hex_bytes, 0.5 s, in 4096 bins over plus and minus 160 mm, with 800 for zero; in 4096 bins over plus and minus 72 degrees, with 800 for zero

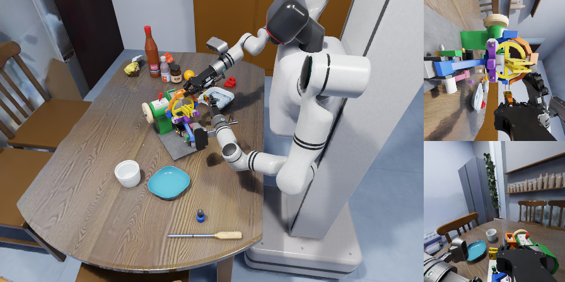R -107 580 837, -78 34 -53, -52 12 85, 24. L -15 634 849, -23 8 97, -4 -100 7, 14. Camera 807, -1 71 70, 100 1 0

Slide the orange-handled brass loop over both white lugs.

7A58047FB7FC8397D9FFF8058077FD800800800FFF
